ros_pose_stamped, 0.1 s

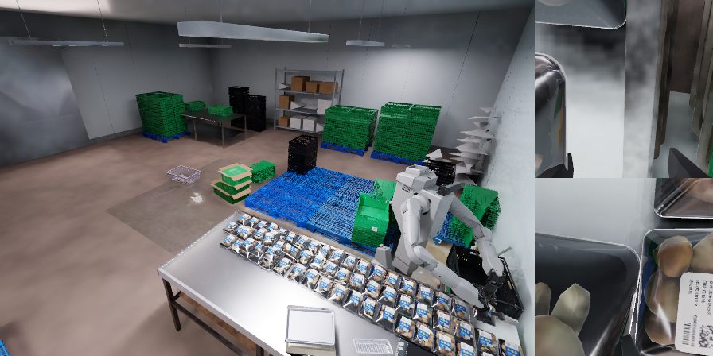R 705 -254 102, 26 37 -89, 55 -82 -18, 0. L 619 -70 91, 6 -25 -97, -48 84 -25, 53. Base. Camera 959 -2043 1727, -79 42 -45, 47 88 0
right_pose: {position: {x: 0.7049, y: -0.2539, z: 0.1023}, orientation: {x: -0.936, y: -0.264, z: -0.182, w: 0.148}}
right_gripper: {position: 0.0000}
left_pose: {position: {x: 0.6193, y: -0.0696, z: 0.0909}, orientation: {x: 0.251, y: -0.960, z: 0.128, w: 0.000}}
left_gripper: {position: 0.0532}
base: {forward: 0.0000, left: 0.0000, turn_left: 0.000}

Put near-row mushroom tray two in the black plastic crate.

right_pose: {position: {x: 0.6964, y: -0.2370, z: 0.1014}, orientation: {x: -0.932, y: -0.267, z: -0.175, w: 0.171}}
left_pose: {position: {x: 0.6210, y: -0.0800, z: 0.0975}, orientation: {x: 0.250, y: -0.957, z: 0.146, w: 0.001}}
left_gripper: {position: 0.0543}
